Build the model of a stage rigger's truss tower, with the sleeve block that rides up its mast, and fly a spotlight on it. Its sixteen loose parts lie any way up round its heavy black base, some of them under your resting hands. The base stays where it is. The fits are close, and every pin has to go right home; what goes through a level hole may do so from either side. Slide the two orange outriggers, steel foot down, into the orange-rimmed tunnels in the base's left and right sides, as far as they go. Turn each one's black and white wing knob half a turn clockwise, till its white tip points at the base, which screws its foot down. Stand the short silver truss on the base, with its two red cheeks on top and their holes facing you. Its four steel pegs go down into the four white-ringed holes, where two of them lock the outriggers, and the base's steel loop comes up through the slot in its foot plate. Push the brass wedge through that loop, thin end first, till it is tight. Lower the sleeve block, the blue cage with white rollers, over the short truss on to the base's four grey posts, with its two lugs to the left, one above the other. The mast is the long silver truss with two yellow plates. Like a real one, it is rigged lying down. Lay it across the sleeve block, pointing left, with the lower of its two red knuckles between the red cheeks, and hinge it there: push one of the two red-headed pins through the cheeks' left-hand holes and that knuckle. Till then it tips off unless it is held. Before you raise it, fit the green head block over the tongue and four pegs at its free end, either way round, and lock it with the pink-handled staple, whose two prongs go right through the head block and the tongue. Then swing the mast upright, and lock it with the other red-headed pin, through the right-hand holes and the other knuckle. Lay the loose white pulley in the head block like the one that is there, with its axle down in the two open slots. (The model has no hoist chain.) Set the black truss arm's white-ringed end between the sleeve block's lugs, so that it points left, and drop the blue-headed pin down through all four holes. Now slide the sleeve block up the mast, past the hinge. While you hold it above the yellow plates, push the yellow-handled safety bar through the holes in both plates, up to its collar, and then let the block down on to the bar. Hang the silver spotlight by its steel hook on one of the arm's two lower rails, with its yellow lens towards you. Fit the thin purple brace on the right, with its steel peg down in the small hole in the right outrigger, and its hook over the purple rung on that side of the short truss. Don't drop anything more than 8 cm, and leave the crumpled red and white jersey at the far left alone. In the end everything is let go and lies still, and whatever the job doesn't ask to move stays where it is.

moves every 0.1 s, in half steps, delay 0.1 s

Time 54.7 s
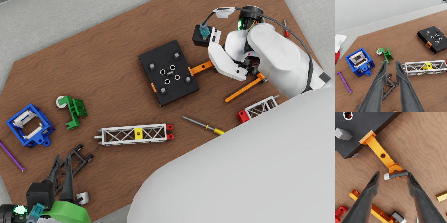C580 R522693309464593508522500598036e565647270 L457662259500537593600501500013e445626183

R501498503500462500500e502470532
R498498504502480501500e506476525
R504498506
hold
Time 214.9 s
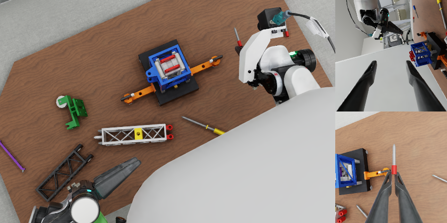C580 R531675310468574559594523523005e567657247 L487663256582508557477595520040e452641192

R486494484 L497506505517524524500
R483496485498498504495 L497506505514524525500
R483496485497498505495 L498506504514522525500
R483496485499498506495 L497506505516522526500e504508520
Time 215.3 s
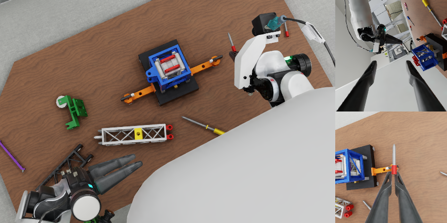C580 R528674307465574558594525525005e567657246 L487664256588518543465587536040e451641197

R483496485500496504495 L497508505514524525500e506508521
R485496486498496504495e505500498 L497506505514522525500
R485498486497498505495e504500500 L497506505514522525500
R485498486 L497506505514524525500
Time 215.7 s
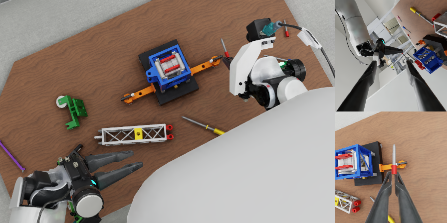C580 R525673304461573556592529526005e566658245 L486666257590532530457574551040e451641201

R483498485500498504495 L497508505514524527500
R483498485499496506495 L497508505511524528500
R483496485497496505495 L497508505511522528500
R482496487 L496508507514522527500
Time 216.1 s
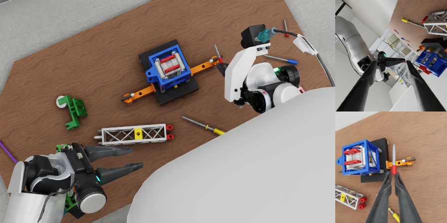C580 R522673302458572555591532528005e566658243 L485668258586547518453560565040e451640206

R482498487500498504495 L497508505512524526500
R482500487499498506495 L497508505511524528500
R483500485499496506495 L495508506510522529500
R482500487499496506495 L496508507511522528500
